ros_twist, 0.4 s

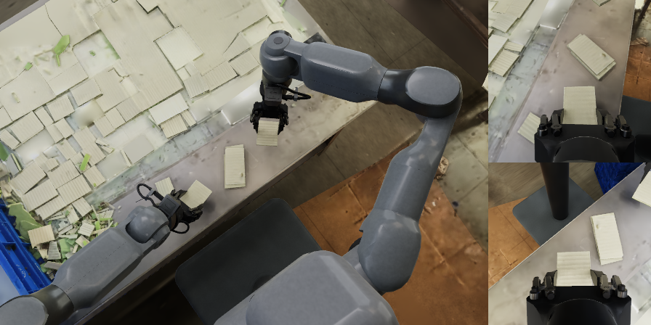R 405 -273 92, -27 24 -93, 65 76 1, 60. L 378 12 58, 14 -44 -89, -96 -28 -1, 58. Camera 163 -12 1400, 16 -11 -98, -59 -81 0

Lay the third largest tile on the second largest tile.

right_twist: {linear: {x: 0.000, y: -0.003, z: -0.001}, angular: {x: -0.01, y: 0.00, z: 0.00}}
right_gripper: {position: 0.049}
left_twist: {linear: {x: -0.022, y: -0.201, z: 0.014}, angular: {x: 0.00, y: 0.01, z: 1.13}}
left_gripper: {position: 0.047}
